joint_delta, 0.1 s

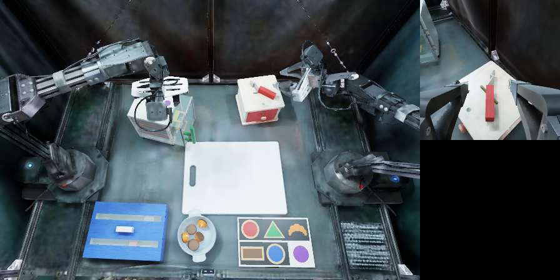R joints -70 -26 51 -102 -34 85, 279 -234 220, 46 75 -48, 85 -52 1, 45. L joints 24 1 -2 0 89 108, 160 127 243, 1 -1 -100, 9 -100 2, 35. Camera -255 -14 878, 42 1 -91, 1 -100 -1

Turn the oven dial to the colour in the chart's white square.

R500500500500500500501 L552476540502494631500
